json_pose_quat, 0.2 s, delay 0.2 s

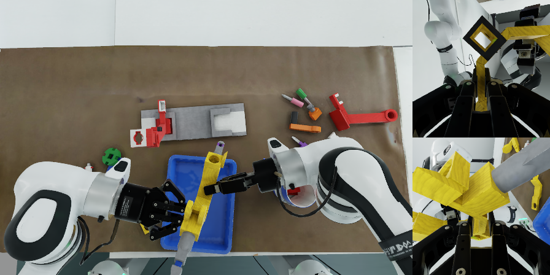R 398 -5 303, -24 96 -14, 5 -13 -99, 25. L 344 29 351, -26 -95 -16, 95 -28 10, 11. Camera 459 2 858, 12 0 -99, -1 -100 0
{"right": {"position": [0.398, -0.005, 0.303], "rotation": [0.650, -0.749, -0.101, 0.075], "gripper": 0.025}, "left": {"position": [0.344, 0.029, 0.351], "rotation": [0.420, 0.629, 0.430, -0.494], "gripper": 0.011}}

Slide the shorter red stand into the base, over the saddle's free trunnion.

{"right": {"position": [0.399, -0.033, 0.305], "gripper": 0.026}, "left": {"position": [0.343, 0.029, 0.352], "rotation": [0.420, 0.630, 0.429, -0.493], "gripper": 0.000}}
